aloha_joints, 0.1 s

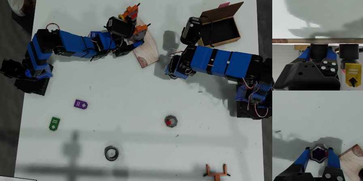R joints 19 21 6 64 11, 57 -98 59, -1 -1 -100, 11 99 -1, 35. L joints -36 37 24 -35 93, 163 30 28, 43 -79 -44, 88 48 -1, 37. Camera -118 1 722, 16 2 -99, 12 -99 0
[-0.624, 0.648, 0.415, -0.614, 1.625, 0.33, 0.333, 0.361, 0.102, 1.117, 0.196, 0.31]

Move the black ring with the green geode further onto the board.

[-0.622, 0.667, 0.396, -0.639, 1.629, 0.24, 0.248, 0.432, 0.031, 1.111, 0.123, 0.00]
